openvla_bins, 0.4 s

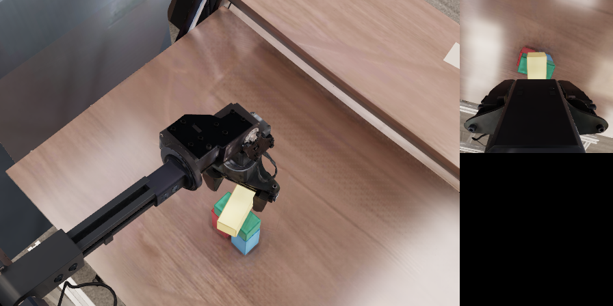R 10 45 722, 1 45 89, 89 41 -21, 50. Camera 829, 0 -45 -89

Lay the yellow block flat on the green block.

done
